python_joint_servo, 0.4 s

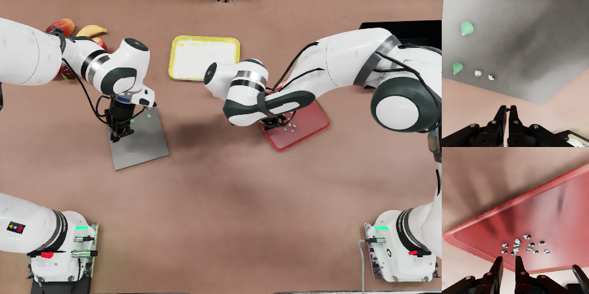R joints 30 47 26 -92 -37 89 -13, 376 -187 47, -8 -69 -72, 100 -8 -4, 19. L joints -17 15 -13 -135 12 114 6, 307 390 70, -43 39 -81, -70 -71 3, 8. Camera -93 15 1045, 35 1 -94, 0 -100 -1
right.servo_j([0.530, 0.823, 0.461, -1.603, -0.639, 1.561, -0.228])
right.gripper.move(0.019)
left.servo_j([-0.292, 0.258, -0.230, -2.362, 0.209, 1.997, 0.109])
left.gripper.move(0.008)

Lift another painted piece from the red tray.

right.servo_j([0.536, 0.820, 0.454, -1.595, -0.669, 1.541, -0.217])
left.servo_j([-0.299, 0.278, -0.219, -2.362, 0.232, 2.020, 0.076])
left.gripper.move(0.000)
